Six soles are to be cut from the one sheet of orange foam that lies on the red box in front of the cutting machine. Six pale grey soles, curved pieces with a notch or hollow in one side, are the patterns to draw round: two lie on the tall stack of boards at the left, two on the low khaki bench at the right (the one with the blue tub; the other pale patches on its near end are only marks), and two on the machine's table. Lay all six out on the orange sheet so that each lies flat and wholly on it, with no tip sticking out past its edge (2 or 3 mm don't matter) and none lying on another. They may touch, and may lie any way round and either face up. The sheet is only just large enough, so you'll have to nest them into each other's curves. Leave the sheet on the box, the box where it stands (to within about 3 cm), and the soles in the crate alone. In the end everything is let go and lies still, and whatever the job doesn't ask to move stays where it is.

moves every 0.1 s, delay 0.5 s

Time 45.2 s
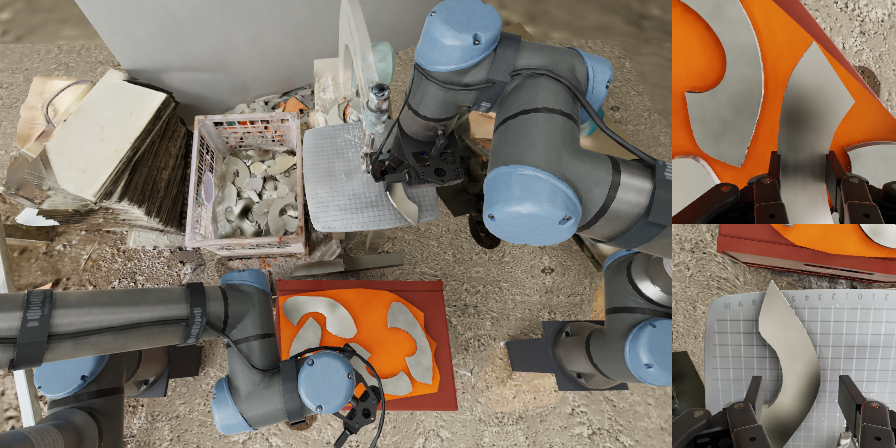C567 R532634324500600500401500486053 L498696240500600500433500425031

R499516500 L500519499
R500513500 L500515499
R500508500 L500509499
R500505500 L500506499
R500501500500501500460 L500502500500499501514
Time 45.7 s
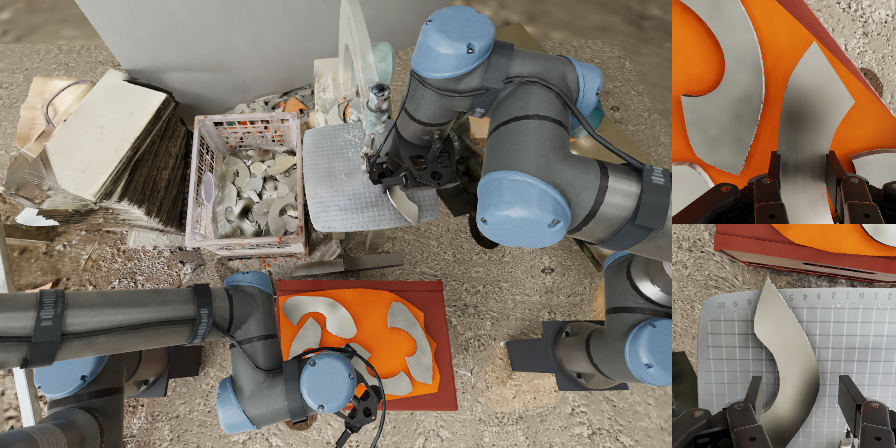C567 R532637325500600500401500486053 L499699240500600500434500425031

R500501500500501500460 L500501500500499501510
R500500500500501500460 L500500500500500500510
R500500500500500500465 L500501500500500500508
R500500500500500500466
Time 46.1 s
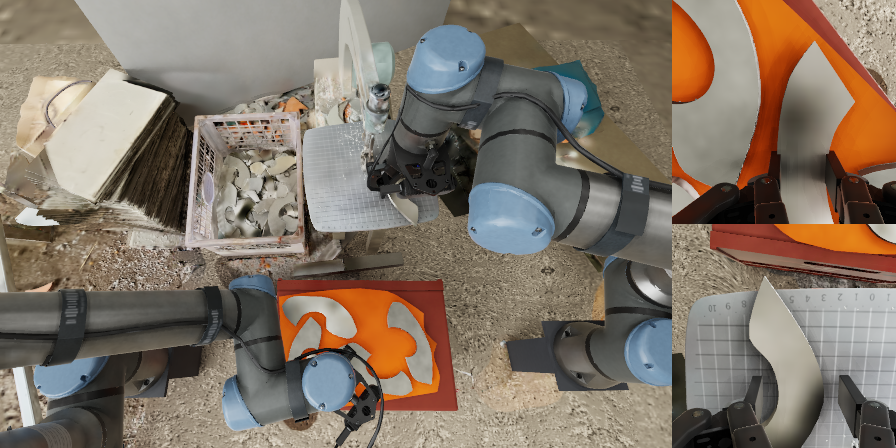C567 R532641325500600500401500486053 L499704240500600500434500425031

R500500500500500500466
hold
hold
R500495500 L500495500
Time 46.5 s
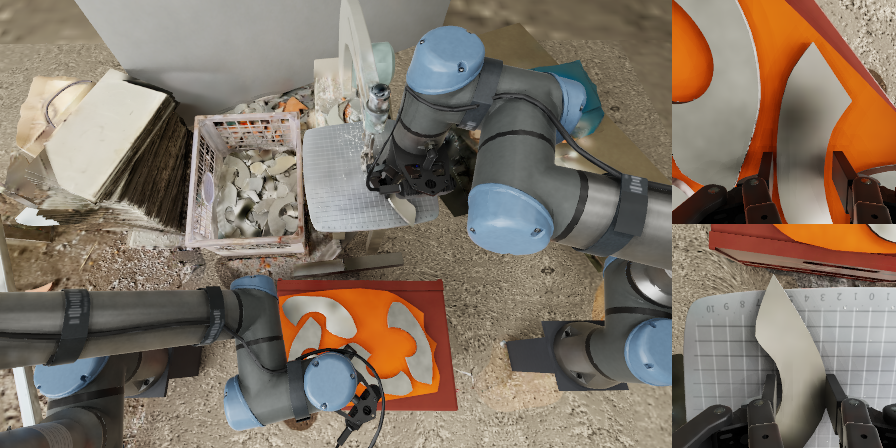C567 R532642325500600500401500487035 L499705240500600500435500424042

R500490499 L500490500
R500481494 L500479500
R500476489 L499473501
R500478473 L496462504500500499518
R501485462 L493457506500500499518
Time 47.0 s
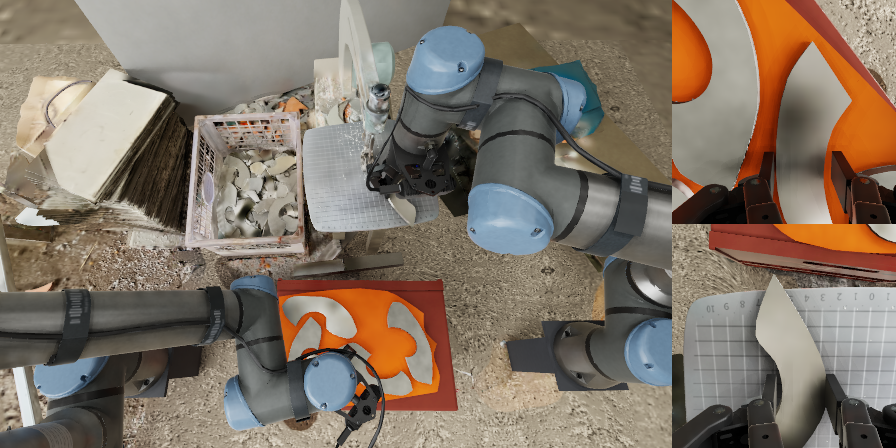C567 R532642325500600500401500486035 L499705240499600500435499424041

R501492446 L484449513500500499518
R501494439500499501490 L477447518500500500508
R500496433500497501490 L465452527
R500496432500496501490 L459460531
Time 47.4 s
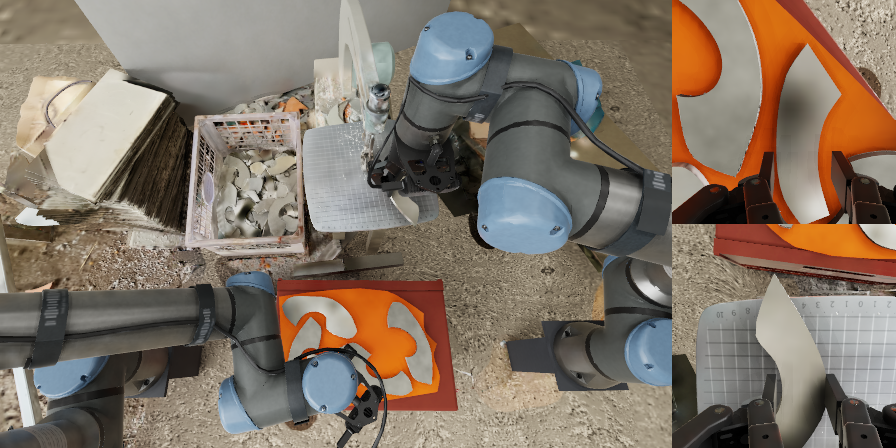C567 R532636322500600500401500487034 L499698240499600500435499424041

R498498432500494500490 L451473536
R498499431500493500490 L448481538
R497506433500489500490 L446488540
R496511434500486500490 L446490540
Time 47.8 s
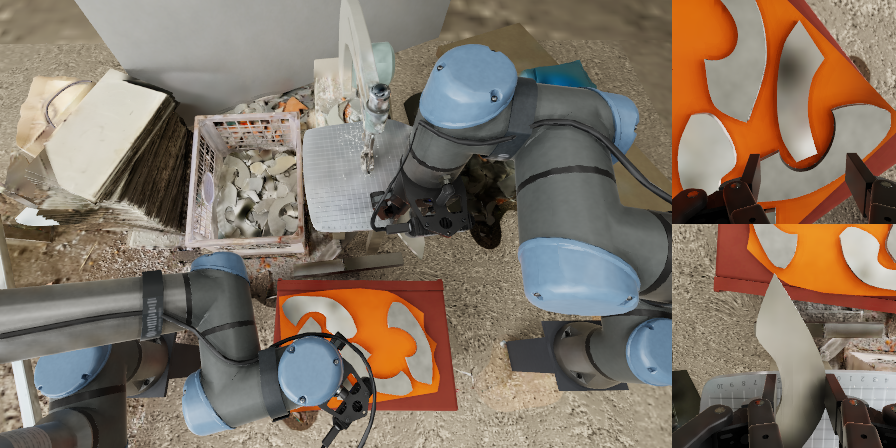C567 R532633303500600500401500486034 L492680245500600500435500424060

R495526442500480500490 L446491540
R496538448500475500490 L445492540
R497554466500471500490 L445492540
R497560479500469500490 L445492540
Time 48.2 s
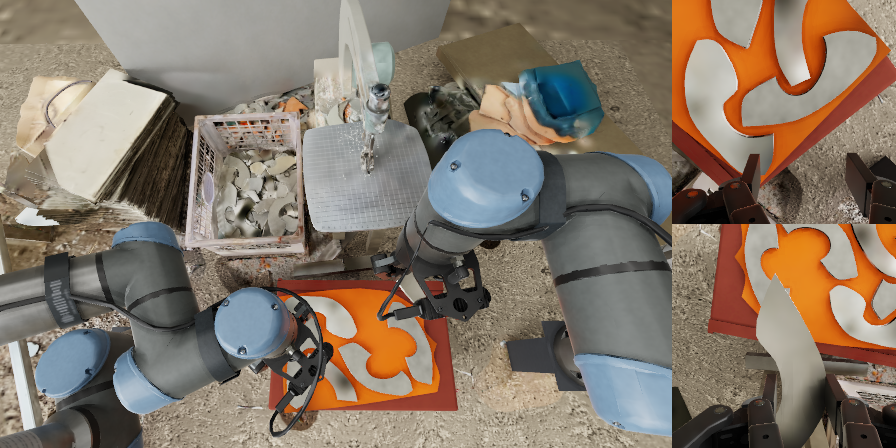C567 R531633278500600500402500478034 L475670258500600500435500424060

R498565497500470500490 L447492538
R499565505500470500490 L449492537
R500565511500475500490 L455493533
R500563512500479500490 L460494529
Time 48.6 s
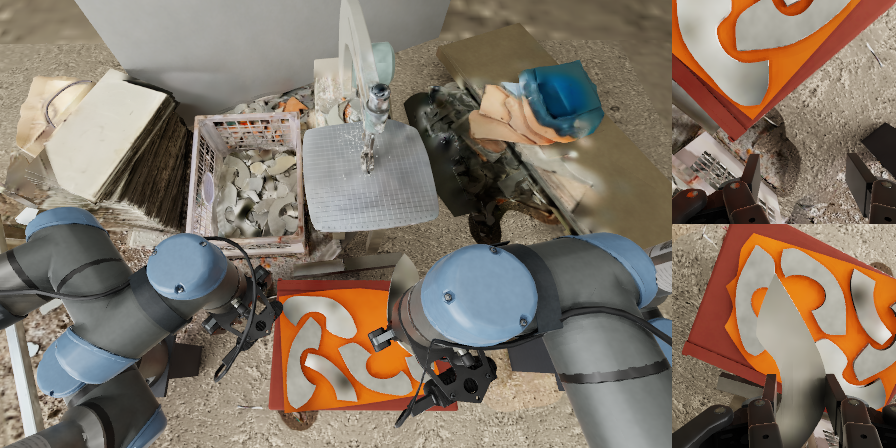C567 R529643258500600500411500454034 L455666274500600500435500424060

R500556508500488500490 L468496522
R499549505500493500490 L473496519
R499539501 L482497513
R500533501 L488497510
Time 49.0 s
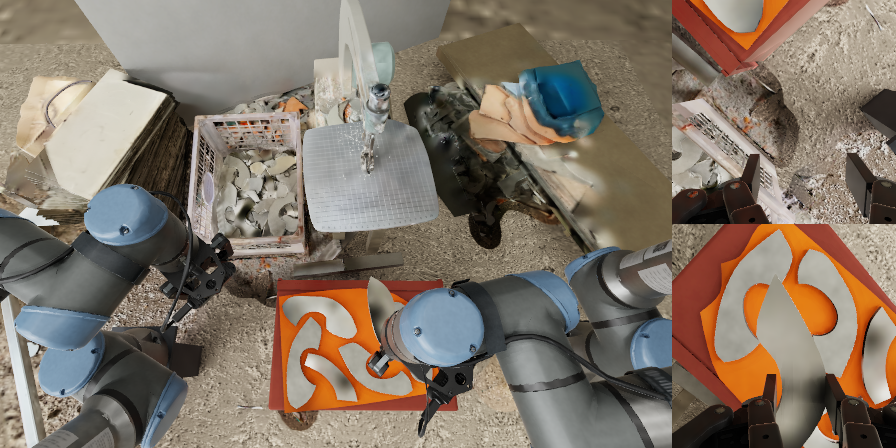C567 R528667256500600500435500424034 L437663288500600500435500424060

R500522500 L495499504
R500515500 L498499502
R500506500
R500503500
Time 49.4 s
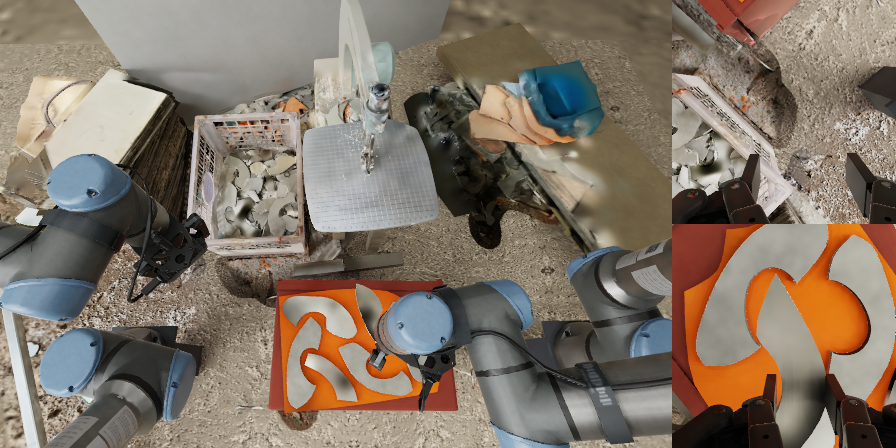C567 R528687258500600500448500415034 L425662297500600500435500424060

hold
hold
hold
R500503500
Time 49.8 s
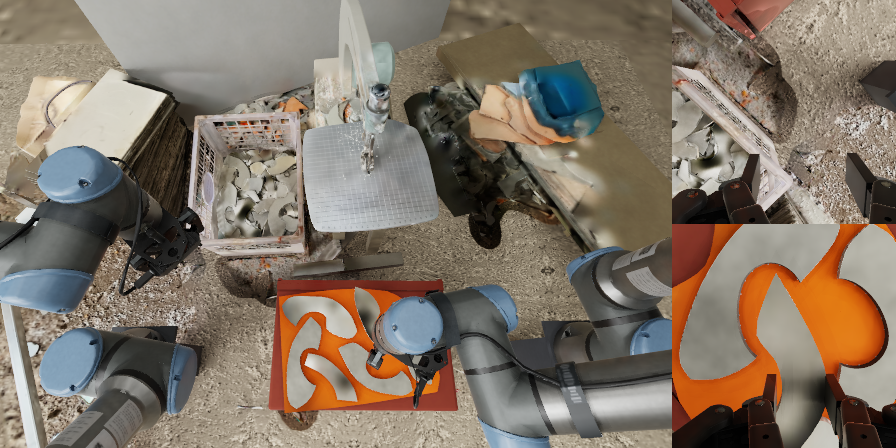C567 R528695259500600500448500415034 L423661298500600500435500424060

R499506501500499500490
R500512501
R499514501
R500516501
R500516501
R500514500
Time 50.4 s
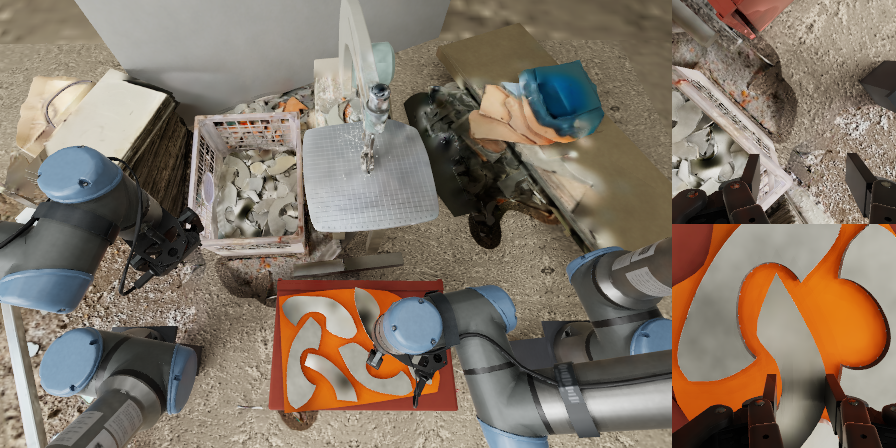C567 R528696259500600500448500415034 L423661298500600500435500424060

R500511500
R500507500
R500505500
R500502500500499500514
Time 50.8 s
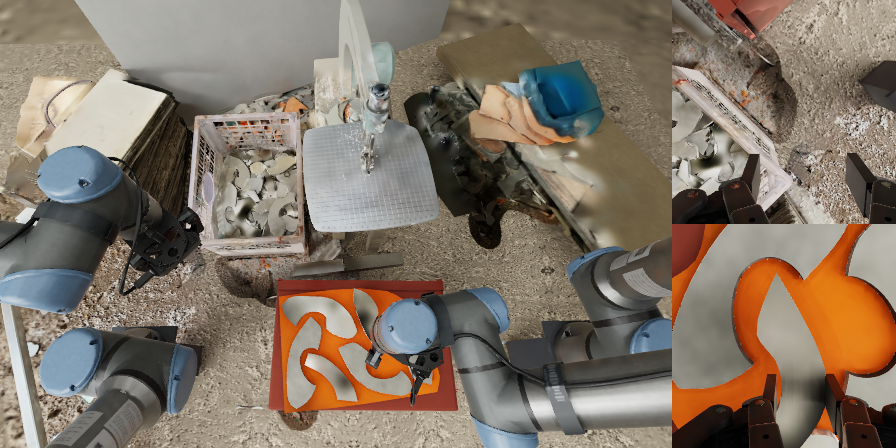C567 R528701259500600500449500414034 L423661298500600500435500424060

R500501500500499500509
R500500500500499500509
hold
hold
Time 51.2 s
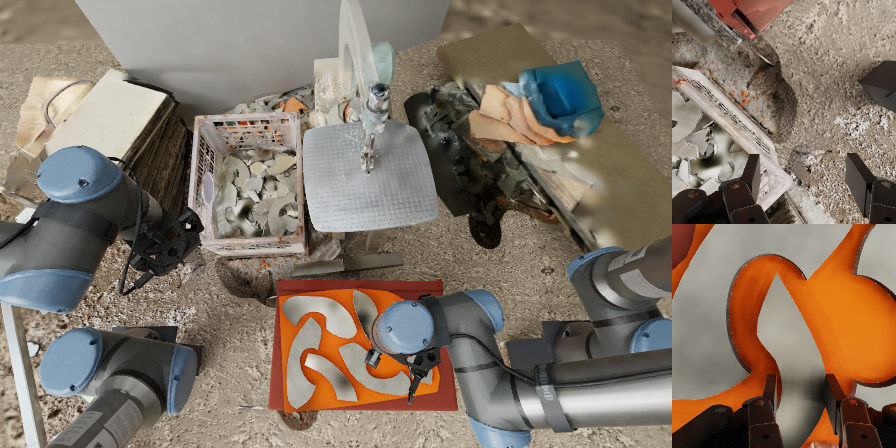C567 R528704259500600500449500414034 L423661298500600500435500424060

hold
hold
hold
R500495500
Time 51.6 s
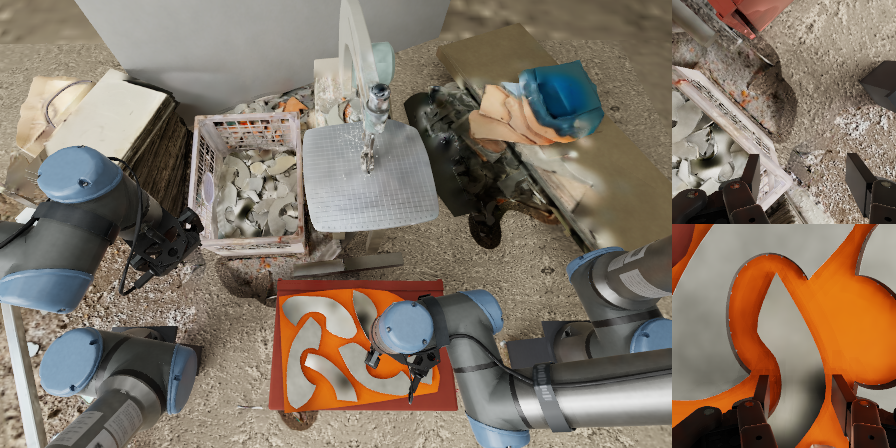C567 R528705259500600500449500414044 L423661298500600500435500424060

R500490500
R501479500
R502471500
R506460499500500500517
R509455498500500500517
R521448497499500501516
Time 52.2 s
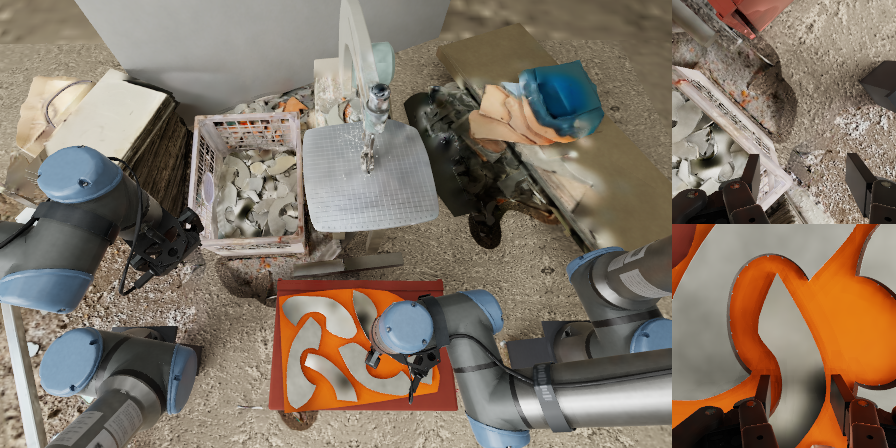C567 R528704259500600500450500414043 L423661298500600500435500424060

R530445496
R546450495
R554458494
R563470493
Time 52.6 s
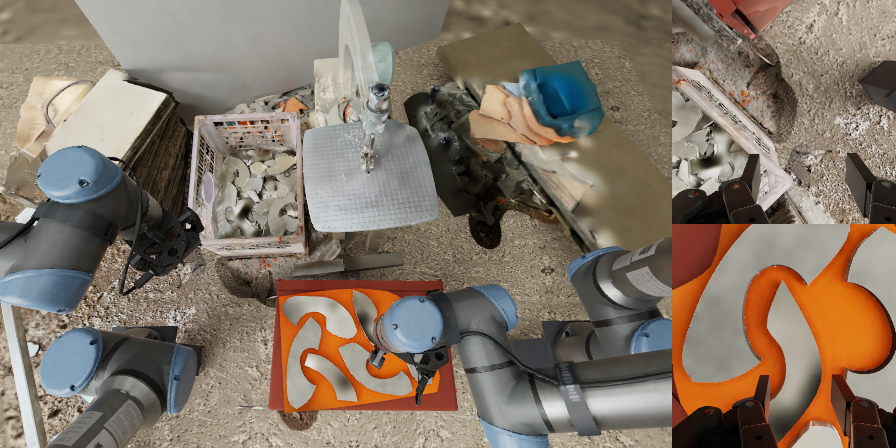C567 R530693259501600500450500414050 L423661298500600500435500424060

R565476493
R566483493
R564485493
R557488493
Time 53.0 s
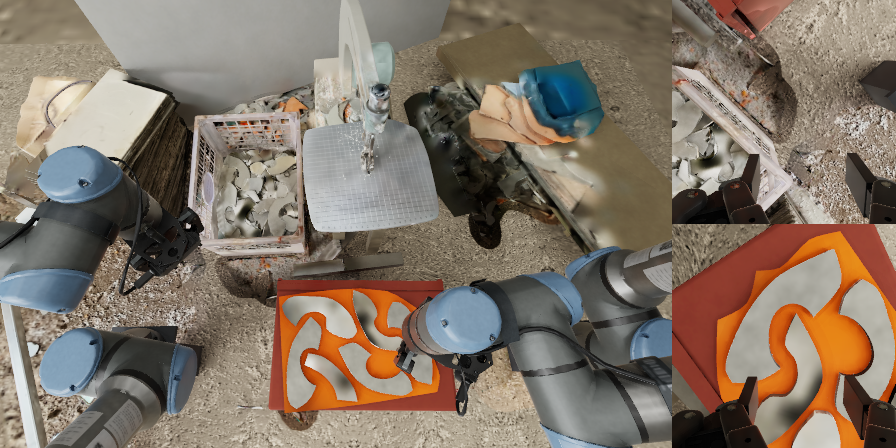C567 R542675258500600499450499414060 L423661298500600500435500424060

R550490494
R540492496
R533493497
R523495498
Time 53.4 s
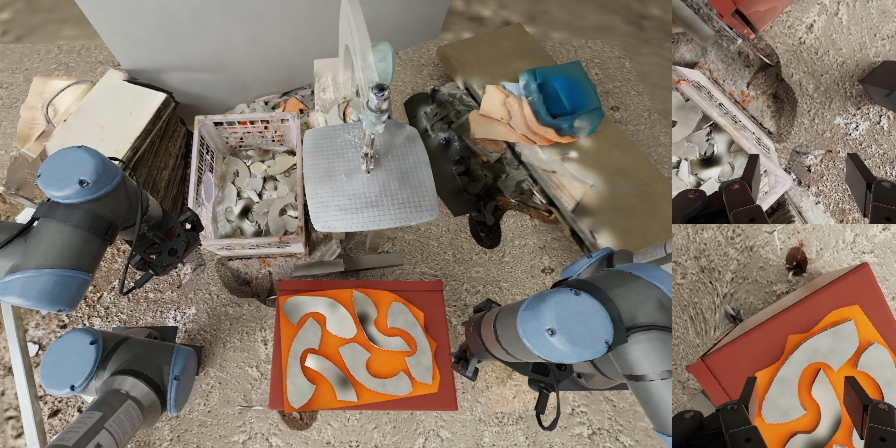C567 R565666255500600499450499414060 L423661298500600500435500424060

R516497498
R508499499
R503500499
hold
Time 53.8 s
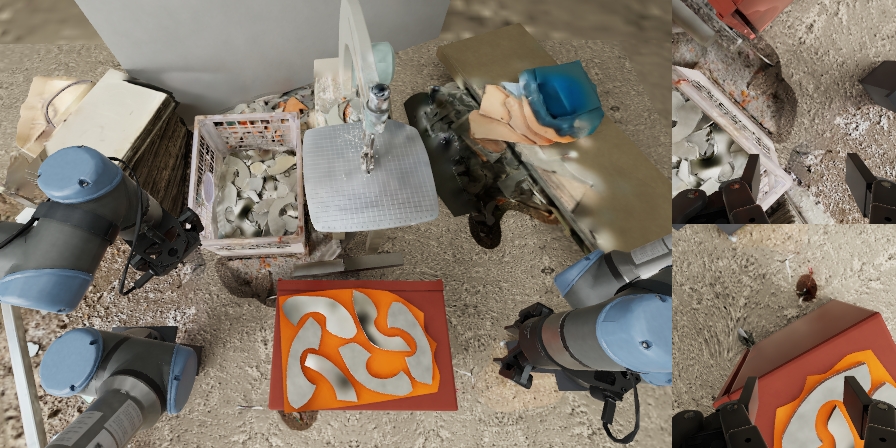C567 R583663253500600499450499414060 L423661298500600500435500424060

hold
hold
hold
hold
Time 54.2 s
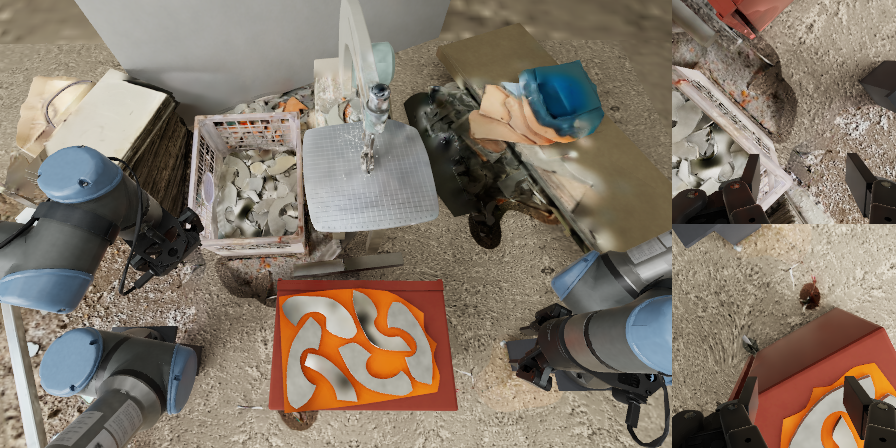C567 R588661252499600499450499414060 L423661298500600500435500424060

hold
hold
hold
hold
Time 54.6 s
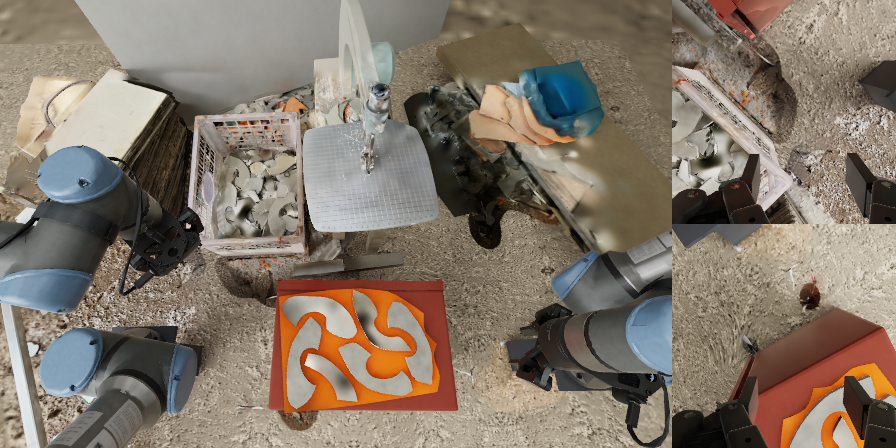C567 R588661252499600499450499414060 L423661298500600500435500424060

hold
hold
hold
hold
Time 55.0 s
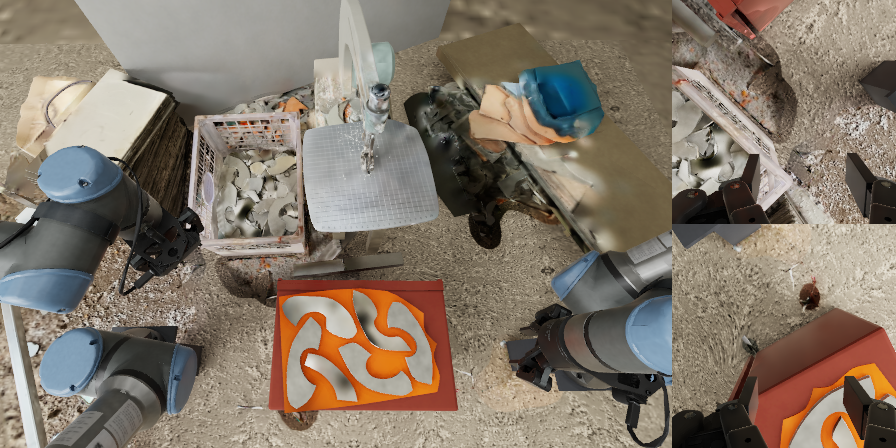C567 R588661252499600499450499414060 L423661298500600500435500424060

done
